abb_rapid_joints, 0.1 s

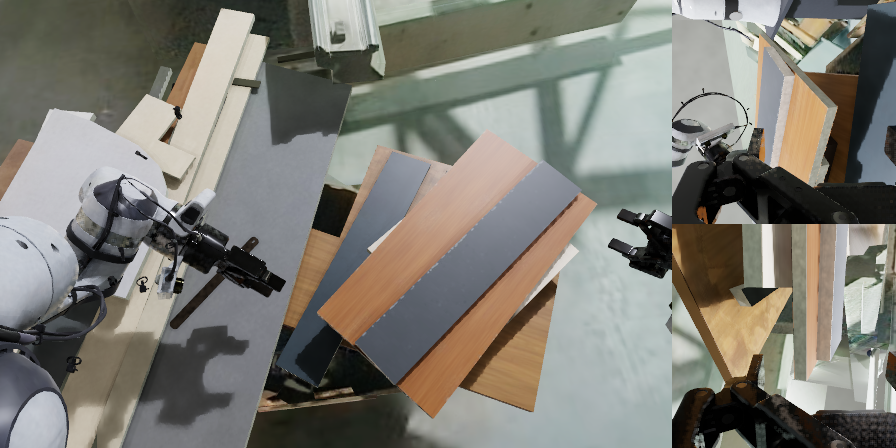R joints -58 24 5 -126 74 108 -60, 476 -569 89, 70 62 -36, 27 23 93, 88. L joints -1 27 -3 -117 -53 92 55, 424 64 111, -51 -78 -36, 18 32 -93, 87. Camera 194 -11 913, 39 -5 -92, -12 -99 0
T_ROB_R: MoveAbsJ [-58.0,24.4,4.9,-125.8,73.7,107.8,-60.2], vmax, fine, tool0;
T_ROB_R: g_MoveTo 87.8;
T_ROB_L: MoveAbsJ [-0.8,26.6,-2.8,-117.4,-53.5,91.8,55.2], vmax, fine, tool0;
T_ROB_L: g_MoveTo 87.5;

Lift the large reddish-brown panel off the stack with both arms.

T_ROB_L: MoveAbsJ [-0.6,34.6,-4.4,-113.3,-58.5,89.2,59.6], vmax, fine, tool0;
